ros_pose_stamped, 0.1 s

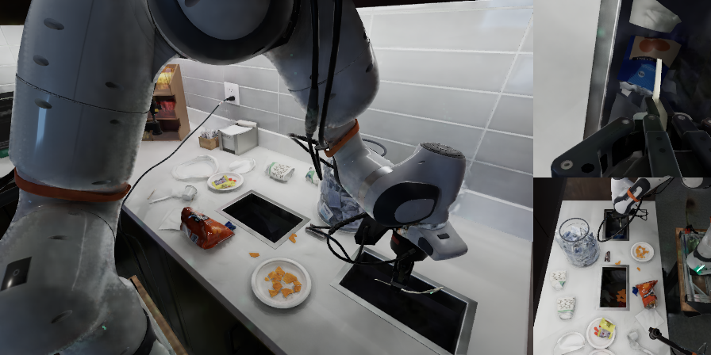R 510 -264 49, 0 -1 -100, 97 23 -1, 8. Camera 16 -346 574, 60 62 -50, 72 -70 -1
pose: {position: {x: 0.5101, y: -0.2640, z: 0.0487}, orientation: {x: 0.620, y: 0.784, z: -0.006, w: 0.003}}
gripper: {position: 0.0078}

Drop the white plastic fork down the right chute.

pose: {position: {x: 0.5143, y: -0.2641, z: 0.0418}, orientation: {x: 0.623, y: 0.782, z: 0.002, w: -0.002}}
gripper: {position: 0.0000}
